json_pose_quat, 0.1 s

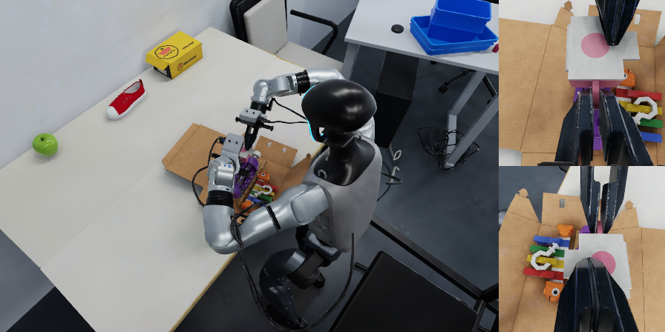R 267 11 165, -25 72 -65, 95 32 -1, 0. L 263 59 143, 22 -69 -69, -95 -32 2, 5. Camera -145 516 958, 37 -46 -81, -78 -63 0
{"right": {"position": [0.267, 0.011, 0.165], "rotation": [0.344, -0.531, -0.736, -0.241], "gripper": 0.000}, "left": {"position": [0.263, 0.059, 0.143], "rotation": [0.236, 0.751, -0.531, 0.314], "gripper": 0.005}}

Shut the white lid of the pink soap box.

{"right": {"position": [0.259, -0.010, 0.183], "rotation": [0.330, -0.515, -0.749, -0.256]}, "left": {"position": [0.264, 0.059, 0.145], "rotation": [0.236, 0.748, -0.531, 0.321], "gripper": 0.000}}
